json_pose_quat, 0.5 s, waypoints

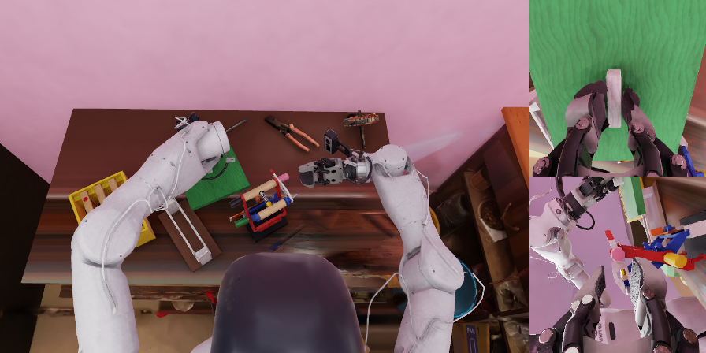R 546 -109 192, 0 99 -15, -22 -15 -96, 28. L 608 172 142, 30 13 -94, 40 -91 0, 15. Camera 78 14 1111, 45 -2 -90, -1 -100 1
{"right": {"position": [0.546, -0.109, 0.192], "rotation": [0.648, -0.753, 0.087, 0.072], "gripper": 0.028}, "left": {"position": [0.608, 0.172, 0.142], "rotation": [0.034, -0.964, -0.204, -0.164], "gripper": 0.015}}

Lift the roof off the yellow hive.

{"left": {"position": [0.628, 0.139, 0.081], "rotation": [0.034, -0.964, -0.199, -0.171], "gripper": 0.000}}
